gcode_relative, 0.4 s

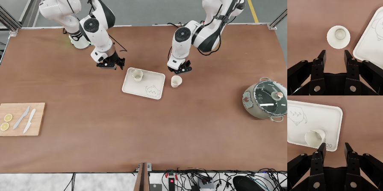R 381 -149 219, 1 16 -99, -10 -98 -16, 42. L 393 243 187, -2 16 -99, 16 -97 -16, 41. Camera 862 20 1039, -33 -1 -94, 0 100 -1

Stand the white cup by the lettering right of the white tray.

T1 G91 G1 X-9.5 Y32.4 Z-33.8
T2 G91 G1 X0.0 Y0.0 Z0.0 A0.0 B0.0 C0.0 S41.6
